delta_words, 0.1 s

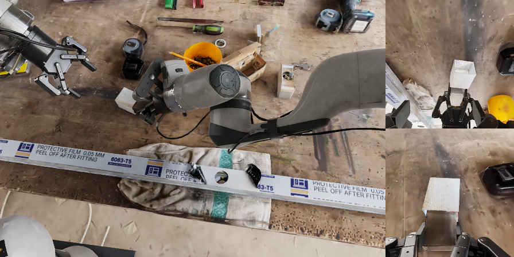R -177 676 417, -65 71 28, 40 -1 92, 45. L -306 560 420, 55 82 -17, 29 0 96, 89. Camera 698, -4 89 45, 100 5 0

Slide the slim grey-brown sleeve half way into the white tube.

R left 10 up 3 away 6 cw 1 close 40 L right 0 tipaway 0 close 1
